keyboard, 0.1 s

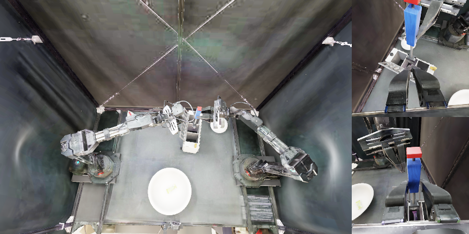R 131 780 394, -96 26 13, 14 1 99, 22. L 53 804 373, 74 60 29, 36 0 -93, 0. Camera 1135, 1 90 44, 100 -1 0

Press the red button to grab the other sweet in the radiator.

R> f1 x22 L> f1
